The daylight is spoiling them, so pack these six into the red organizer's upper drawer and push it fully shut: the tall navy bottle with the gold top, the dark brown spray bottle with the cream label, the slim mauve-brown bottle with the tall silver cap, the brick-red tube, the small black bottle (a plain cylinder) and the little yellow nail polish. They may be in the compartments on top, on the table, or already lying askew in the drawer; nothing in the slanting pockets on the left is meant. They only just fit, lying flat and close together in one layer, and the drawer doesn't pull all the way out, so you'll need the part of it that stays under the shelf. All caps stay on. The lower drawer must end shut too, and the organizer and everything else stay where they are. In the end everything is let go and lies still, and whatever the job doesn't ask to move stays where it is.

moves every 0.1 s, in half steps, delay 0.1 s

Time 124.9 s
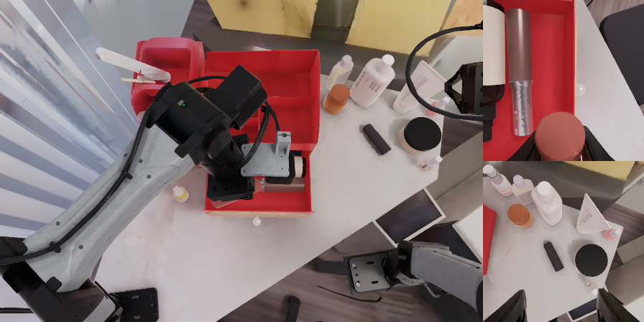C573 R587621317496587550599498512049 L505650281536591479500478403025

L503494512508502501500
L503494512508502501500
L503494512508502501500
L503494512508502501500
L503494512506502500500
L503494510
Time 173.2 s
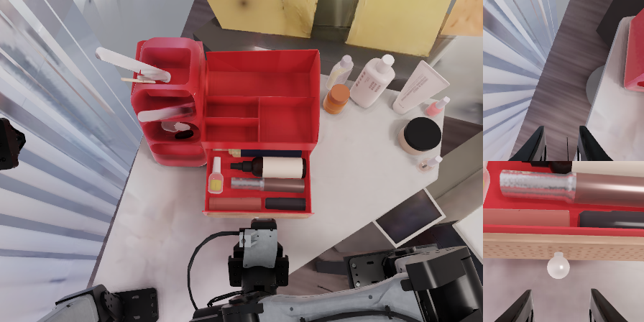C573 R509672265503565575600496499039 L413626296495589546599500512024

R497486512512500505500
R497488510512498501500
R497488510512498501500
R497488510510498501500
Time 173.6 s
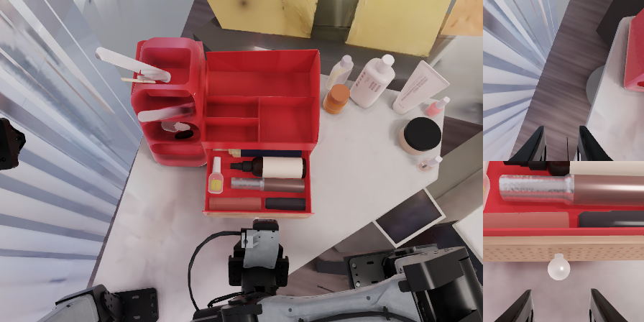C573 R509671265503565576600498498039 L413626296495589546599500512024

R497488510510498499500
R497488510510498499500
R497488510510498499500
R497488510510498499500
R497488510510496499500
R495488510510496501500
R497488510510496499500
R497488510510498499500
R497488510510496499500
R495488510510496501500
R495488510510496499500
R497488510510496499500
R495488510510496501500
R495488510510496499500
R497488510510496499500
R495488510510496501500
R495488510510496501500
R495488510510496499500
R495488510510496499500
R495488510510496501500
R495488510510496501500
R496498530510496501500
R497506550510496501500
R499498574510496497500
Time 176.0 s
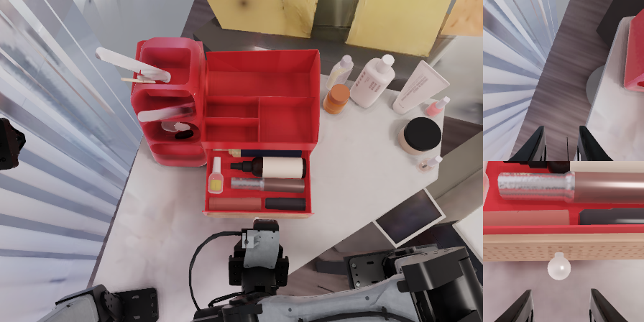C573 R508674266501565576600500498039 L413626296495589546599500512024

R504482594510496495500
R503468600512494495500
R505464601513492493500
R507466605515494491500
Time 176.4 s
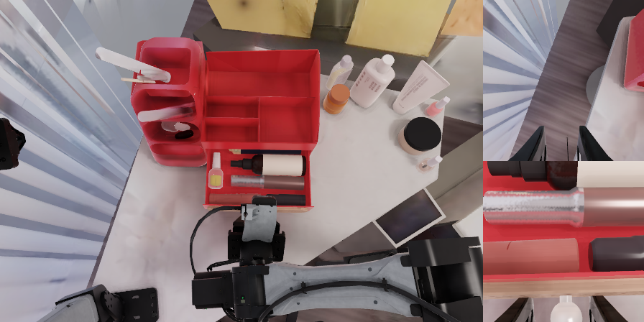C573 R508676279502566575600501497039 L413626296495589546599500512024

R509466603515494491500
R511466577515494489500
R513466567513494489500
R510468561513496493500
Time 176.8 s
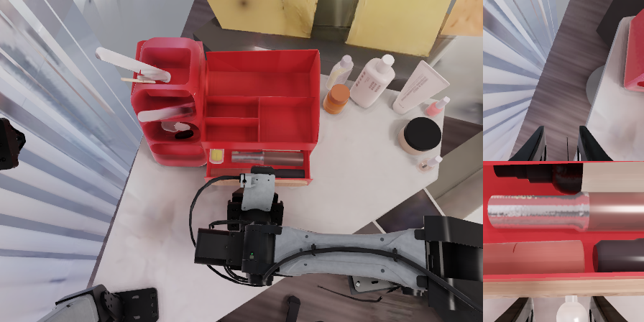C573 R507676290501566575600499499039 L413626296495589546599500512024

R512468563512498495500
R512468555510498495500
R513470547510498495500
R511470541510500495500
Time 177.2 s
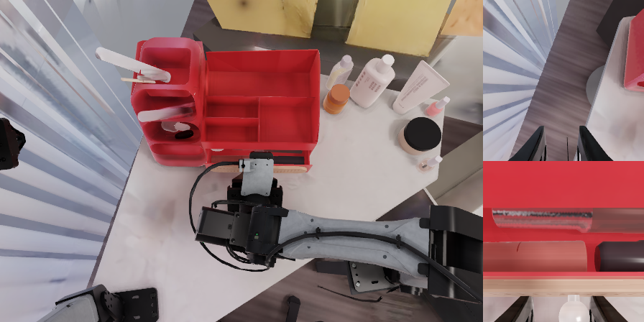C573 R507676297501565576600499500039 L413626296495589546599500512024

R511472539510500495500
R510470535510502497500
R510472535510502499500
R510472535510502499500
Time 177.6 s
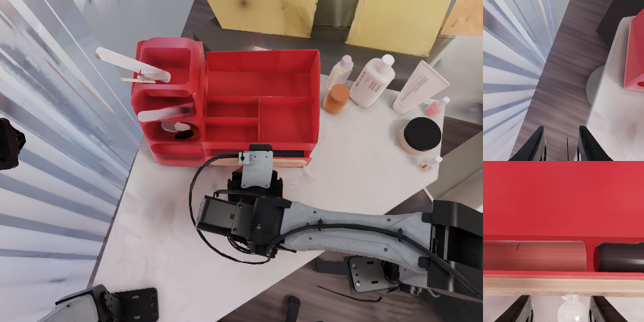C573 R508676300501565576600497501039 L413626296495589546599500512024

R510472535510502499500
R512474529508502499500
R512474523508502499500
R511474519510502499500
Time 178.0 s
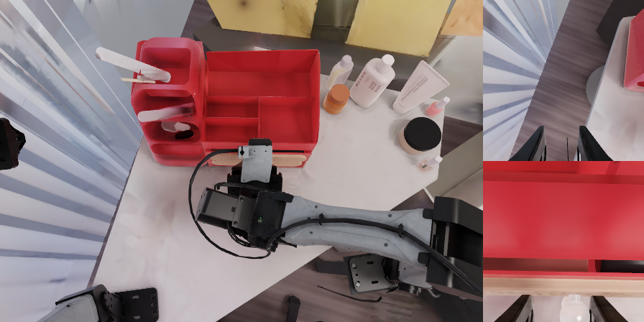C573 R507675302501565576600497501039 L413626296495589546599500512024

R511474519510504499500
R511474519510504501500
R511474519510504501500
R511474519510504501500
R513474519510504501500
R513474519510504501500
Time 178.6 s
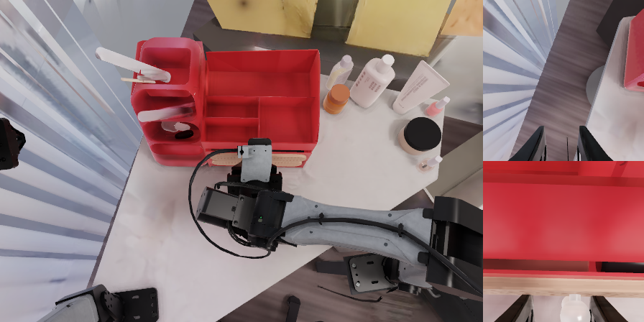C573 R507675302501565576600497502039 L413626296495589546599500512024

R511474517508504499500
R509476515508504499500
R509476515508504499500
R509476515508504499500
R509476515508504501500
R509476515508504501500
R509476515508504501500
R509476515508504499500
R509476515508504501500
R507478513508502501500
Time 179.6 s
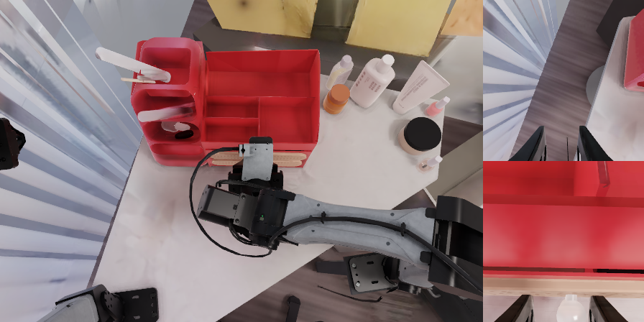C573 R508675303501565576600497501039 L413626296495589546599500512024

R505478510508502501500
R505480510508502499500
R505484510508502499500
R505484510506502498500
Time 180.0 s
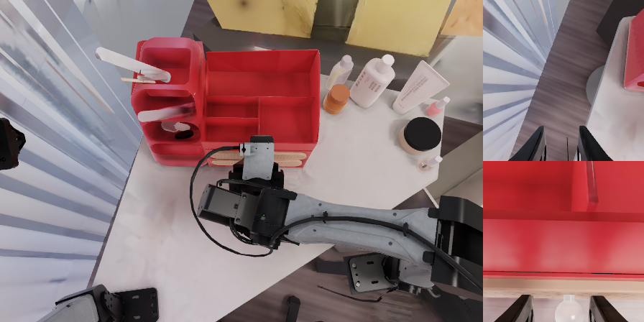C573 R508674303501564577600497501039 L413626296495589546599500512024

R505484510506502498500
R505484510506502500500
R505484510506504500500
R505484508506504500500
R505484512506504500500
R505484518506502500500
R505484516506502500500
R505484514506502500500
R505484512506502500500
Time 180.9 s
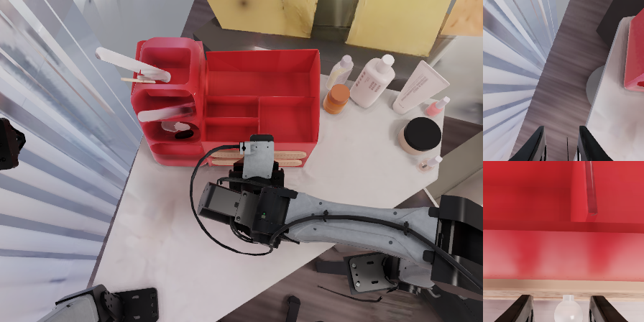C573 R508674304501564577600497501039 L413626296495589546599500512024

R505484512506504500500
R505484512506504500500
R505484512506504500500
R505484512506504500500
R505484512506504500500
R505484512506504500500
R505484512506504500500
R503484512506504500500
R503484512506504500500
R503484512506502500500
R501484510506502500500
R501486510506502500500
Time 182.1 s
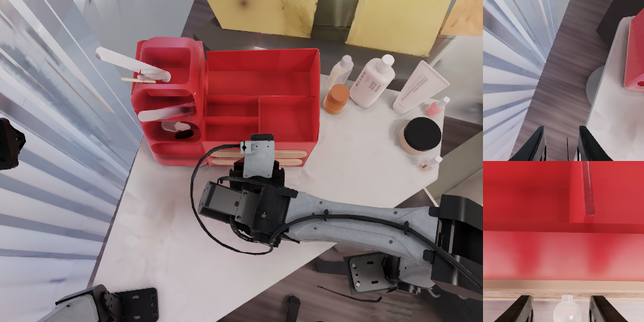C573 R509674304501564577600497501039 L413626296495589546599500512024

R501486508506502500500
R501486508506502500500
R501486510506502500500
R501486508506502500500
R501486508506502500500
R501486510506502500500
R501486508506502500500
R501486508506502500500
R501486508506502500500
R501486508506502500500
R501486508506502500500
R501486508506502500500
R499486508
R498488506
R498490504
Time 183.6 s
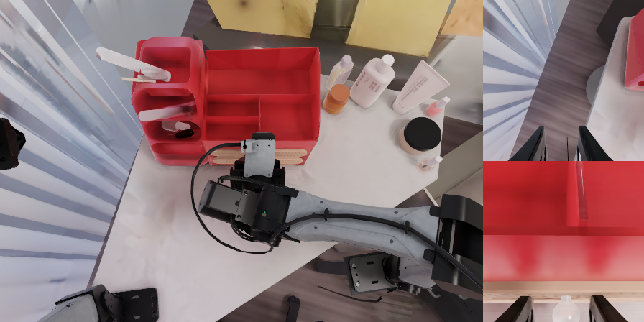C573 R509673305502563578600496500039 L413626296495589546599500512024

R496492502
R496492502
R496494502
R494494502
R495488480
R495482458
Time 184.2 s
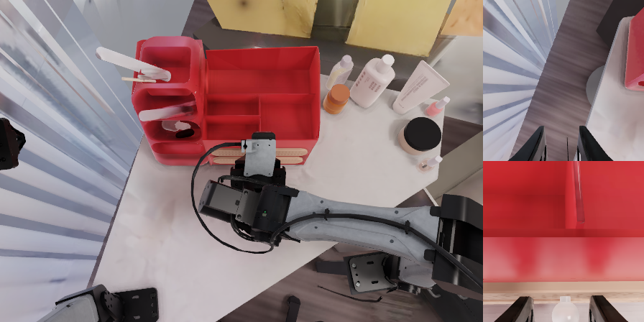C573 R510673305504562578600494499039 L413626296495589546599500512024

R490466439500498506500
R477460426497498512500
R475452424495498516500
R475450426493500516500
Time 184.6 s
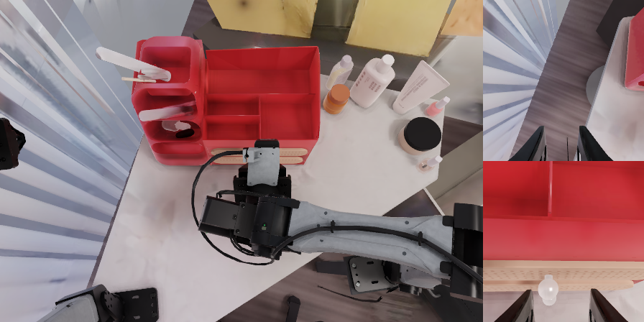C573 R511664298506559581600491499039 L413626296495589546599500512024

R478472444493500516500
R477494460493500518500
R486514473491500509500
R488516473490498505500
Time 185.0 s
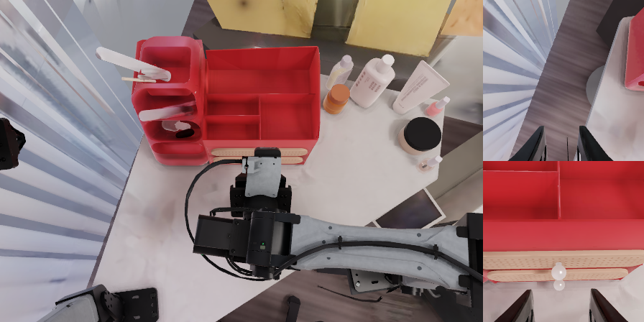C573 R510659294504558582600496497039 L413626296495589546599500512024

R488518473490496503500
R486518473490496503500
R486518473490496503500
R486518473490494503500
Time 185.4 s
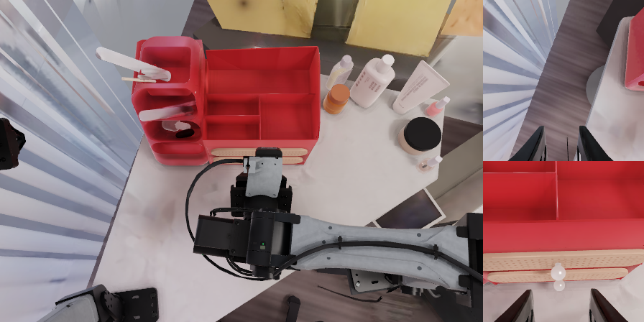C573 R510659294505558582600497497039 L413626296495589546599500512024

R486518473488494503500
R488518473488494501500
R488518473488494501500
R488518473488494501500
R488518473488494501500
R488518473488494501500
R488518473488494501500
R488518473488494501500
R490516477490496501500
